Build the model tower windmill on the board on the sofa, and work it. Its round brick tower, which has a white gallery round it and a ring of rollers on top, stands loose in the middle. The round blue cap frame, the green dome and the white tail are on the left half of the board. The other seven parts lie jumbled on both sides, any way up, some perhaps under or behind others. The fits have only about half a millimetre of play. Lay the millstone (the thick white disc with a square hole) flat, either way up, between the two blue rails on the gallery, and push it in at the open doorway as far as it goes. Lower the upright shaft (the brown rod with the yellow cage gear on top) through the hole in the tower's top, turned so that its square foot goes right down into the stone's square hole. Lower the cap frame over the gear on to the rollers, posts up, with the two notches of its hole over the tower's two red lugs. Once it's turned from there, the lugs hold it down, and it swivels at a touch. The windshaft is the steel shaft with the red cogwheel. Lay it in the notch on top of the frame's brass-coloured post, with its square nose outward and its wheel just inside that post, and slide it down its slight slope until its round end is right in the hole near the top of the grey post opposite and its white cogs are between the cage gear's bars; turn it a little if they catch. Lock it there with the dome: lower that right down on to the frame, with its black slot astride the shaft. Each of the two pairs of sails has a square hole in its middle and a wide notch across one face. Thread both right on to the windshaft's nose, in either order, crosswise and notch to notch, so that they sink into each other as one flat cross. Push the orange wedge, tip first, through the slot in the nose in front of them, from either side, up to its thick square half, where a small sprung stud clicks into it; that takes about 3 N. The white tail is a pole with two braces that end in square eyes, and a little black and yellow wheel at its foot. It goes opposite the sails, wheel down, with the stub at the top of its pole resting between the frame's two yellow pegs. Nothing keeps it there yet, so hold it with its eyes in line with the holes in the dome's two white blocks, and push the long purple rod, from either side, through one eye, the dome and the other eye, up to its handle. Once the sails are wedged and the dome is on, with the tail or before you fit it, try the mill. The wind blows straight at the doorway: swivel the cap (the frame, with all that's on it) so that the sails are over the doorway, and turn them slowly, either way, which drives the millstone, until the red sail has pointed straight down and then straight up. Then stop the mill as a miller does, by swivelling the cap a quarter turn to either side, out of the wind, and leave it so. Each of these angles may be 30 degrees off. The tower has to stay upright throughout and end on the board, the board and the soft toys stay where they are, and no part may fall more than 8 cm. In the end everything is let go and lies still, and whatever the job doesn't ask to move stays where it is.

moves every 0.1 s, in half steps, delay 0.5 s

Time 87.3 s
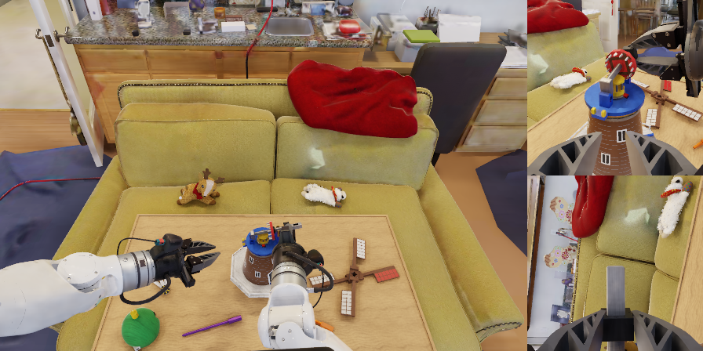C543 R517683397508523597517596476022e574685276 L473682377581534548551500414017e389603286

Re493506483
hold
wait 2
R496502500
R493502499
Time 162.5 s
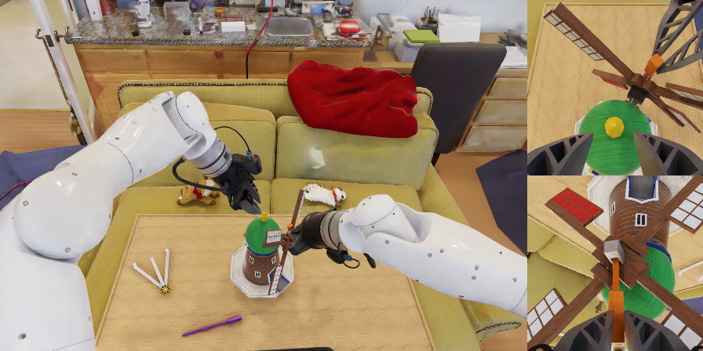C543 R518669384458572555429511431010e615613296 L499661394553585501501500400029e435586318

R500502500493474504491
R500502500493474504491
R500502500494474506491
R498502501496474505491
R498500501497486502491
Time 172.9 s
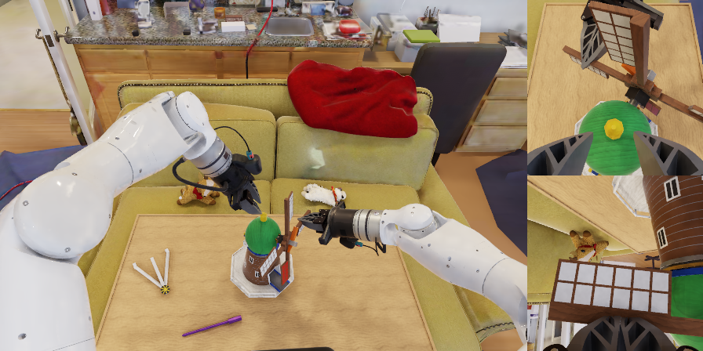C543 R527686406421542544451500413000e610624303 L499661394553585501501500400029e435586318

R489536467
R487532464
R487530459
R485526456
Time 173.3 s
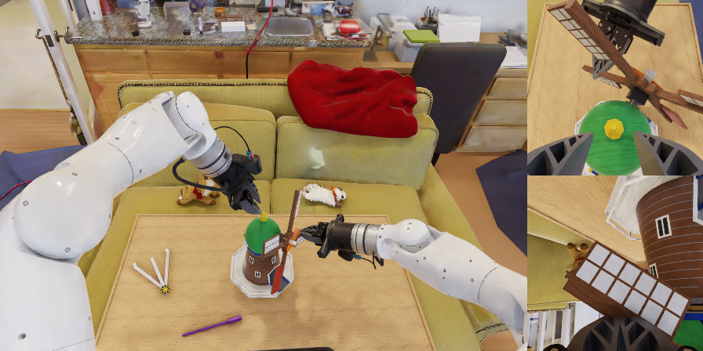C543 R527695403421543544451500413000e610627303 L499661394553585501501500400029e435586318

R483522457
R479516454
R476512454
R476504454
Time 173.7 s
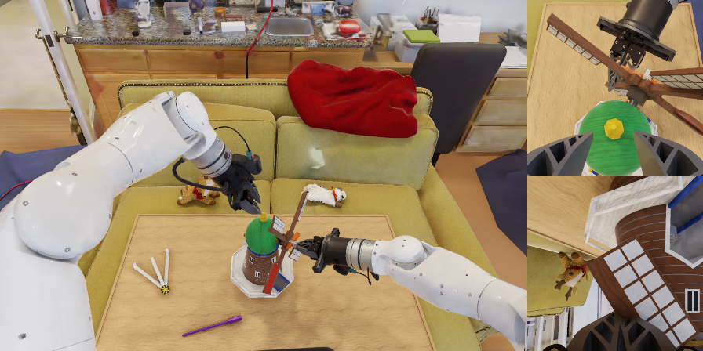C543 R524702396421543544451500413000e611630301 L499661394553585501501500400029e435586318

R476500454
R477494455
R476490456
R475484459
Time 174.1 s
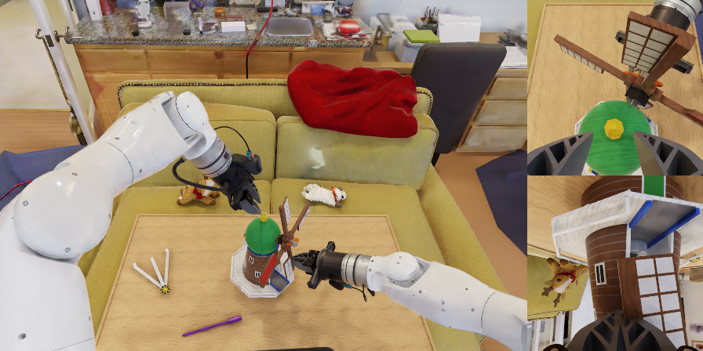C543 R520706388421543545451500413000e613631298 L499661394553585501501500400029e435586318

R476480461
R476472465
R477468467
R477462471
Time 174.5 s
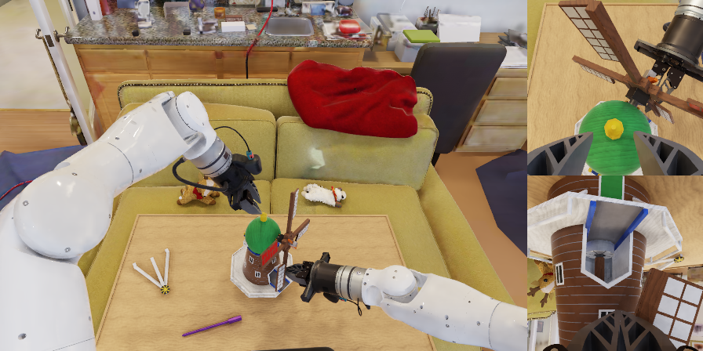C543 R515706379421543544451500413000e615630294 L499661394553585501501500400029e435586318

R479458475
R481452483
R483448486
R486446492
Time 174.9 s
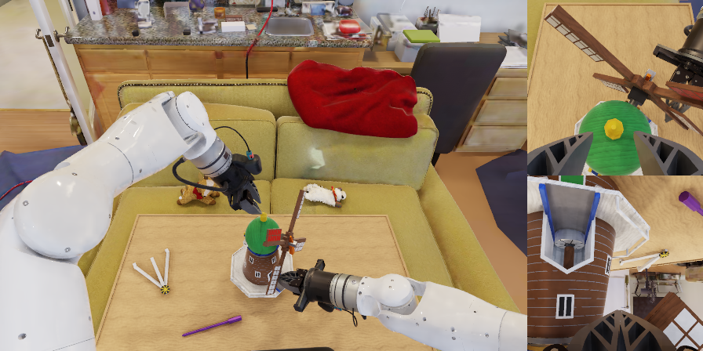C543 R510702372421543544451499413000e617628290 L499661394553585501501500400029e435586318

R488446495
R508458493
R524474489
R531486490
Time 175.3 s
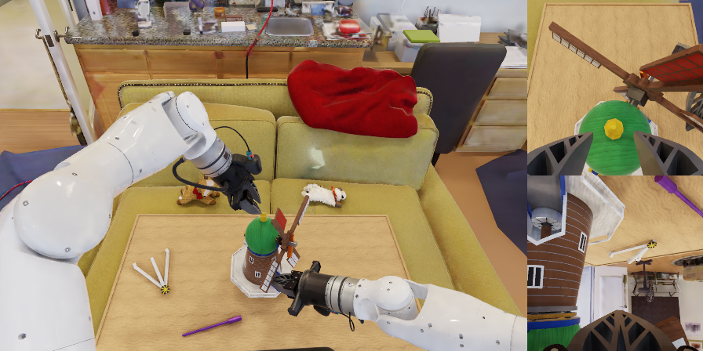C543 R507696367421544544451499413000e619626287 L499661394553585501501500400029e435586318

R519492494
R515492494
R515492494
R515492494
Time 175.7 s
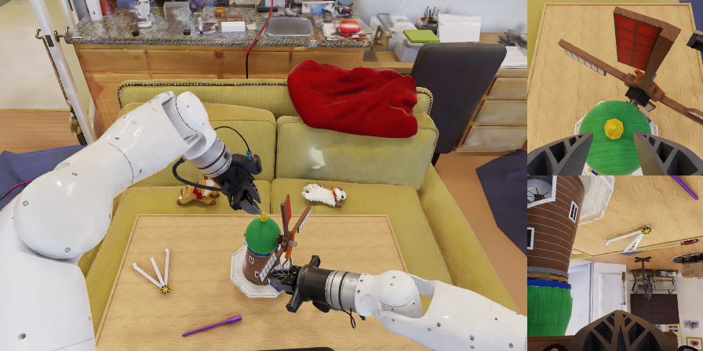C543 R505687364421543544451499413000e620624284 L499661394553585501501500400029e435586318

R514492497
R513492495
R514492497
R511492496
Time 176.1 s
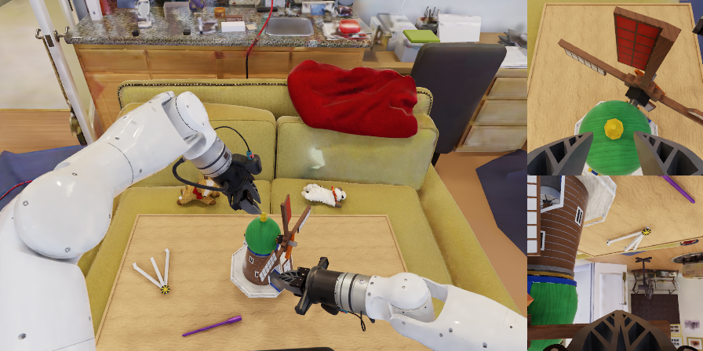C543 R510685362421543544451499413000e622623278 L499661394553585501501500400029e435586318

R507494501
R503494501
R501496502
R502496503
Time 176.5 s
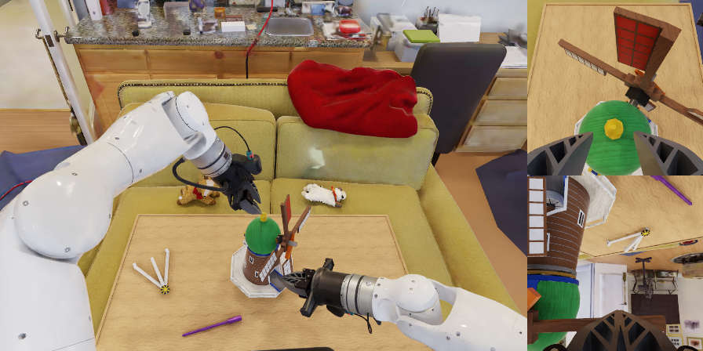C543 R512684361421543544451499413000e623622275 L499661394553585501501500400029e435586318

R502496503
R501496502
hold
hold
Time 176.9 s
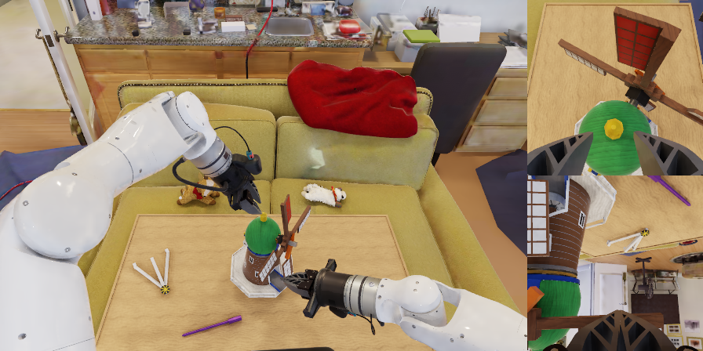C543 R513684360421543544451499413000e623621273 L499661394553585501501500400029e435586318

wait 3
R520490482 L499504498501488493500
R537480468 L496506497500480488500
R540480469 L492504490500482488500
R523488483 L499498494501490493500
R517490486 L499500494499492494500
R518490483 L501500497501490493500
R521490484 L498502497502490495500
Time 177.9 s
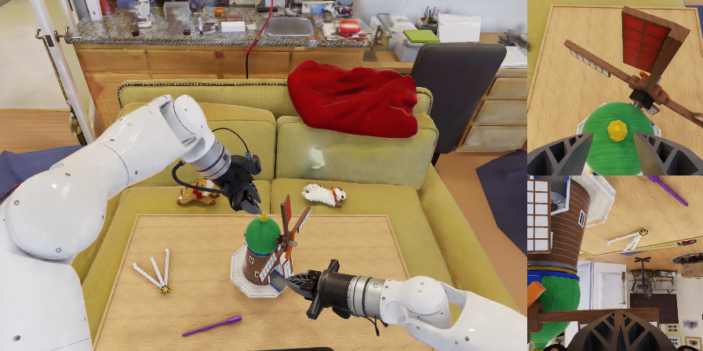C543 R516682358421543544451500413000e624621270 L499662395556583504507501400029e433585317

R516492487 L500500496502492495500
R512492489 L501498497500494496500
R510494490 L499498498500496496500
R509494491 L499498498501496497500
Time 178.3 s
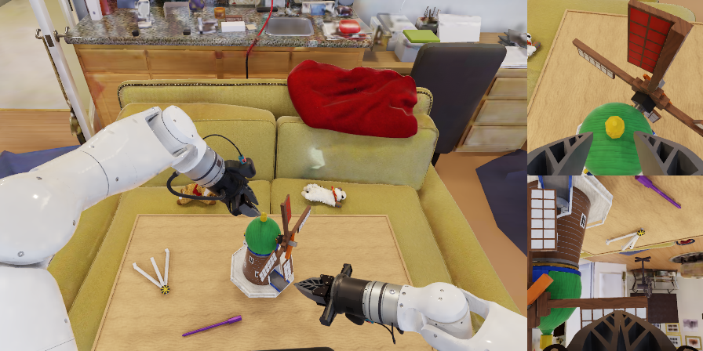C543 R521679354421543544451500413000e624619261 L498662394560580510515500401029e426584314

R509494491 L501500497501494497500
R510494490 L501500497501494497500
R507496496
hold
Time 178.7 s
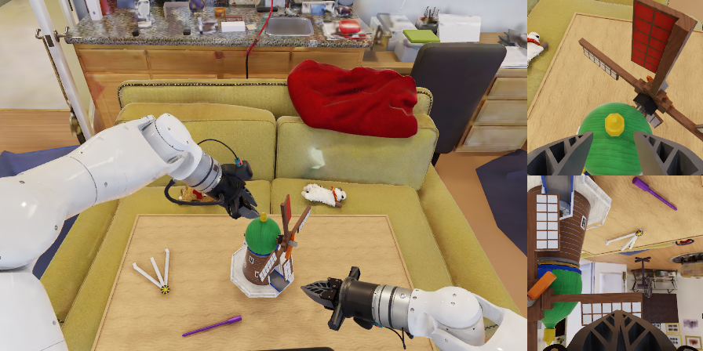C543 R524678351421543544451500413000e624618255 L497663394562578513521500402029e422584312

hold
hold
hold
hold
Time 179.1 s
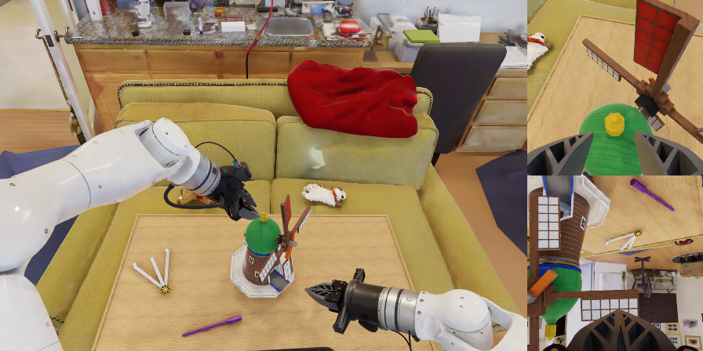C543 R526677349421543544451500413000e624617252 L497663393562577516524500403029e421584311

hold
L511512503
L519522505
L522528502
L515522503
L511514503499498498500
L509512504
L510514501
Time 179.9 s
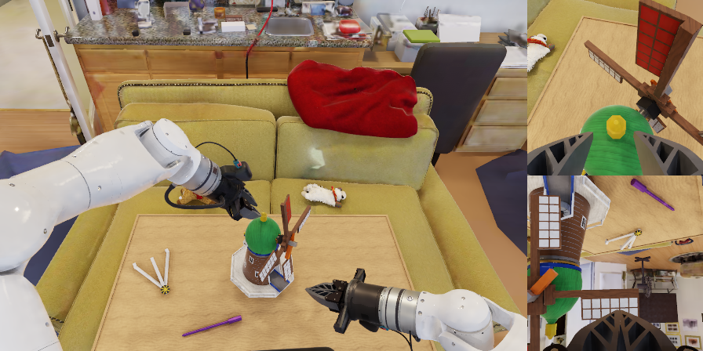C543 R526677349421543544451500413000e624617252 L498664394562576516525501403029e421584311

L512516500
L511514503
L511514503
L508510502
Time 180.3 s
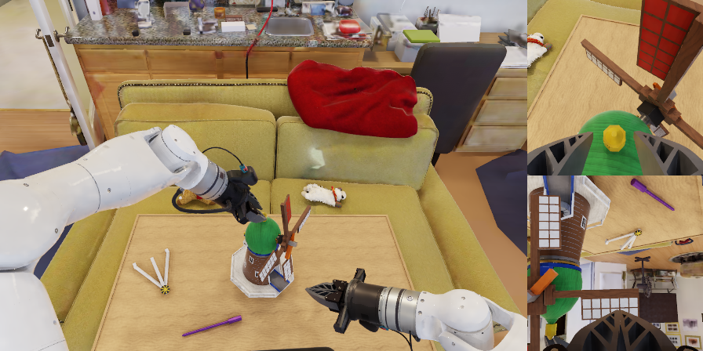C543 R526677349421543544451500413000e624617252 L501667395563576517526500403029e422586313

L504506500500502500483
L501502502500500500483
L500502500500500500489
hold
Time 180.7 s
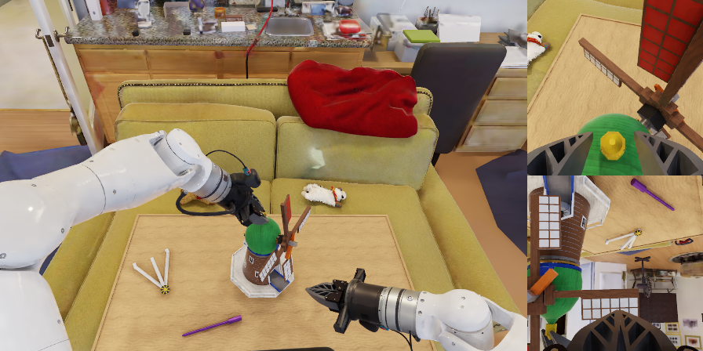C543 R526677349421543544451500413000e624617252 L503669395563576516526500403029e423587314

hold
hold
L500502500500500500507
hold
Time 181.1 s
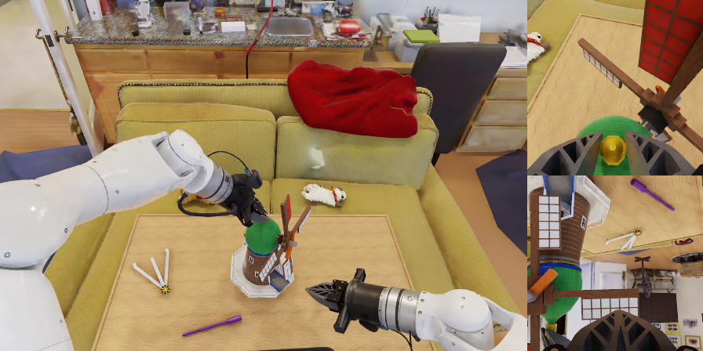C543 R526677349421543544451500413000e624617252 L503670395563576516525500403016e424587315

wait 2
L500500500500484500500
L501500502500470500500
L498500497500466500500
L498500497500466500500
L497500495498466501500
L497500495499466503500
L498500497499466503500e482504492
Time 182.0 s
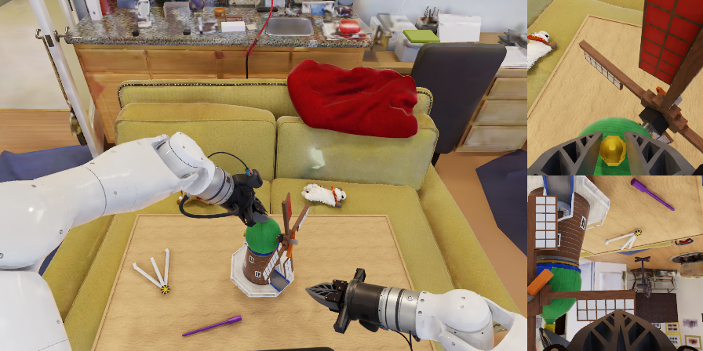C543 R526677349421543544451500413000e624617252 L504670396562576520530500405016e423587314

L498500497500466500500e486508496
L499500498499464498500
L499500498500464500500
L499500498501466502500
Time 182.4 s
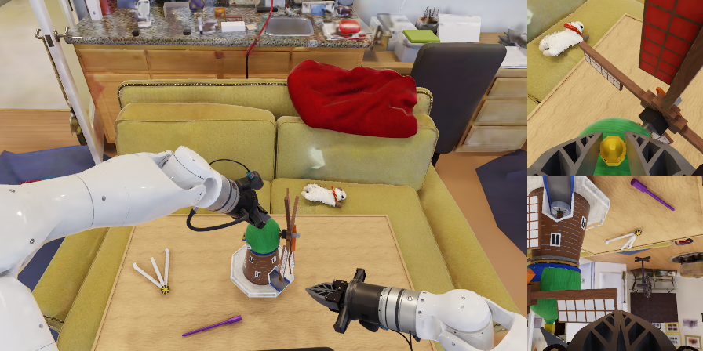C543 R526677349421543544451500413000e624617252 L503670396554576537556500417016e418584310

L499500498501466502500
L499500498499466503500
L501498497499466503500e524502514
L499498498500466500500e526506518
